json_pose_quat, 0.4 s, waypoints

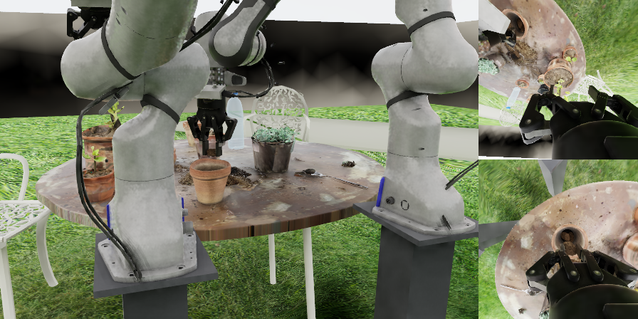R 264 109 131, 0 1 -100, 67 74 0, 35. L 343 365 383, 44 -1 -90, -2 100 -2, 88. Camera -778 366 358, 93 -30 -23, -30 -95 0
{"right": {"position": [0.264, 0.109, 0.131], "rotation": [0.002, -0.359, -0.933, -0.002], "gripper": 0.035}, "left": {"position": [0.343, 0.365, 0.383], "rotation": [0.225, -0.015, 0.974, -0.009], "gripper": 0.088}}

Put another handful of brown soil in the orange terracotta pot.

{"right": {"position": [0.263, 0.112, 0.111], "rotation": [0.000, -0.358, -0.934, 0.001], "gripper": 0.000}}
